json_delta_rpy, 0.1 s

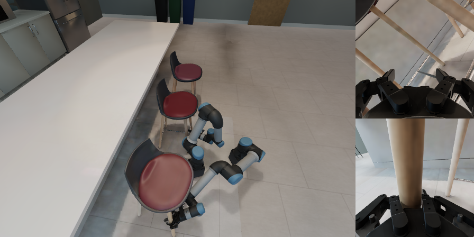R -466 654 268, -1 96 -28, 99 -3 -16, 15. L 388 214 240, 72 70 3, 47 -45 -76, 85. Camera -834 661 1746, 68 -17 -71, -25 -97 0

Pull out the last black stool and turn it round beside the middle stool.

{"right": {"position": {"x": 3.8, "y": -0.4, "z": 0.1}, "rotation": {"roll": 0.0, "pitch": -0.1, "yaw": -0.4}, "grip": 0.17}}
